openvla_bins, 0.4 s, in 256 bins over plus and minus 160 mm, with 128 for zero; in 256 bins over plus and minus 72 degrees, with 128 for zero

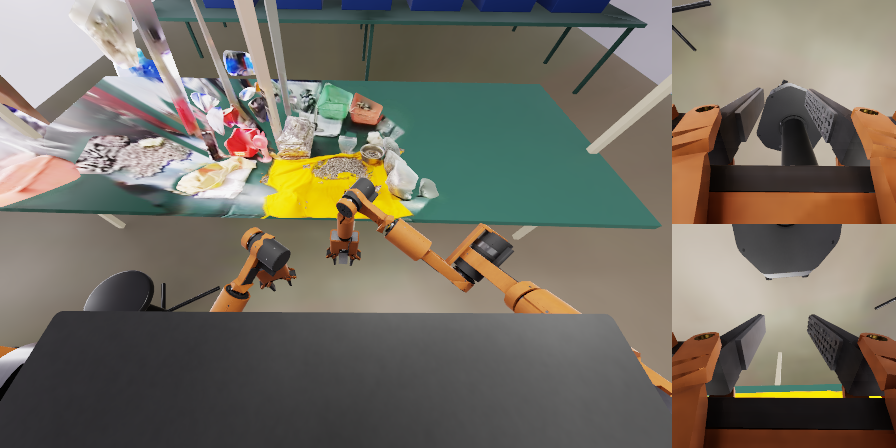R 25 135 819, 0 53 85, -100 -6 4, 48. L -185 208 778, 0 54 84, 95 -27 18, 48. Base. Camera 878, 0 -54 -84

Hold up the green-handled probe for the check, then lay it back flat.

128 128 128 128 128 128 175 128 128 128 128 128 128 176 144 127 128
